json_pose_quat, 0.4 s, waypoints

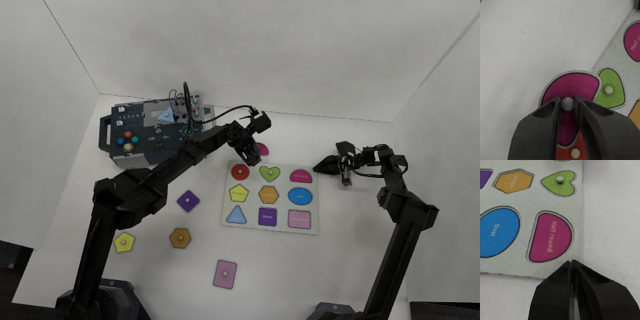R 500 -272 16, -7 85 -52, 100 8 -1, 0. L 517 -51 98, 31 -46 -83, -83 -55 -1, 12. Camera 61 -32 934, 44 3 -90, 9 -100 1
{"right": {"position": [0.500, -0.272, 0.016], "rotation": [0.364, -0.591, -0.639, -0.331], "gripper": 0.000}, "left": {"position": [0.517, -0.051, 0.098], "rotation": [0.133, 0.843, -0.453, 0.256], "gripper": 0.012}}

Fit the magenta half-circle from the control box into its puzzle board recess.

{"left": {"position": [0.491, -0.173, 0.054], "rotation": [0.153, 0.810, -0.510, 0.246], "gripper": 0.000}}
